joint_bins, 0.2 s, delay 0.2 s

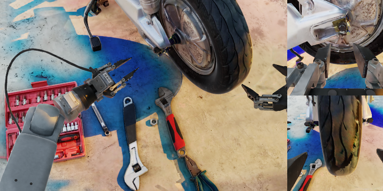R joints -99 45 49 110 39 -14 -21, 453 -353 347, 84 33 -43, 37 -93 0, 101. L joints 37 -77 2 -49 -5 -30 39, 600 -58 241, 47 -88 -11, -86 -42 -30, 34. Camera 103 12 1191, 38 -8 -92, -20 -98 0

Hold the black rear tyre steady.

129 127 128 127 129 128 127 255 120 129 141 136 121 123 126 81
